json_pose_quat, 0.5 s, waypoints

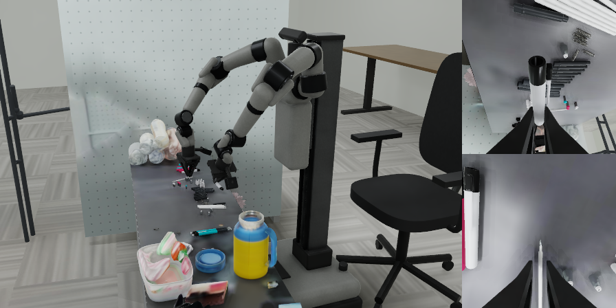R 381 -193 19, -1 -1 -100, -25 97 -1, 13. L 337 59 86, 14 -49 -86, 98 16 7, 9. Camera 856 1708 826, -31 -89 -34, -94 33 0
{"right": {"position": [0.381, -0.193, 0.019], "rotation": [0.003, 0.128, -0.992, 0.005], "gripper": 0.013}, "left": {"position": [0.337, 0.059, 0.086], "rotation": [0.222, 0.630, 0.730, -0.145], "gripper": 0.009}}

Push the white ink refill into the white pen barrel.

{"right": {"position": [0.382, -0.192, 0.010], "rotation": [0.000, 0.128, -0.992, 0.003]}, "left": {"position": [0.337, 0.059, 0.085], "gripper": 0.003}}
